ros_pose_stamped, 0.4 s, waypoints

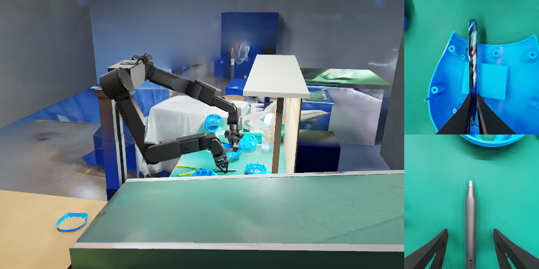R 504 -91 19, 33 7 -94, 19 -98 -1, 59. L 547 108 48, 0 -40 -92, -93 35 -15, 7. Camera 562 -1766 818, -10 93 -34, 99 10 0
right_pose: {position: {x: 0.5043, y: -0.0908, z: 0.0191}, orientation: {x: -0.981, y: -0.092, z: -0.172, w: 0.020}}
right_gripper: {position: 0.0593}
left_pose: {position: {x: 0.5466, y: 0.1085, z: 0.0484}, orientation: {x: 0.547, y: -0.813, z: 0.168, w: 0.113}}
left_gripper: {position: 0.0075}

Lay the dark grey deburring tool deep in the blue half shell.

right_gripper: {position: 0.0000}
left_pose: {position: {x: 0.5461, y: 0.1101, z: 0.0476}, orientation: {x: 0.548, y: -0.812, z: 0.169, w: 0.112}}
left_gripper: {position: 0.0254}
